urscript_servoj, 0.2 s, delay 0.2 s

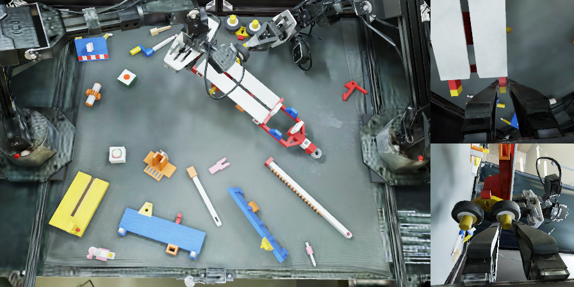R joints -60 44 8 -93 -100 -68, 240 -78 111, -63 77 10, -16 -25 96, 14. L joints 22 18 -7 0 79 57, 170 70 134, -1 3 -100, -81 58 2, 10. Camera -362 5 993, 35 0 -93, 1 -100 0
servoj([-1.0511, 0.7718, 0.1429, -1.6267, -1.7485, -1.1915]) # right
rq_move(194) # right
servoj([0.3883, 0.3074, -0.1225, -0.0001, 1.3865, 0.9910]) # left
rq_move(212) # left

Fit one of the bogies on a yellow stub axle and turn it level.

servoj([-1.0212, 0.7621, 0.1681, -1.6045, -1.7320, -1.2054]) # right
rq_move(255) # right
rq_move(255) # left
